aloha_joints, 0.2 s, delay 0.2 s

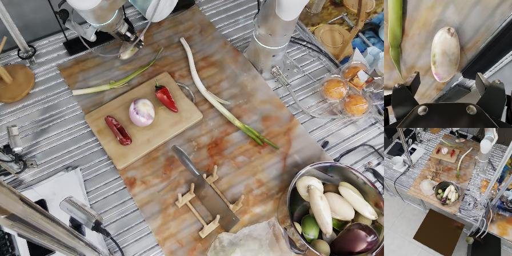R joints -7 -21 -1 125 -32 39 -15, 423 -267 94, -26 -38 -89, 55 -81 19, 82. Camera 623 546 990, -24 -39 -89, -88 48 2
[-0.122, -0.371, -0.017, 2.186, -0.551, 0.685, -0.270, 0.86]

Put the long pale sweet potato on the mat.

[-0.118, -0.327, -0.004, 2.167, -0.525, 0.632, -0.297, 0.86]
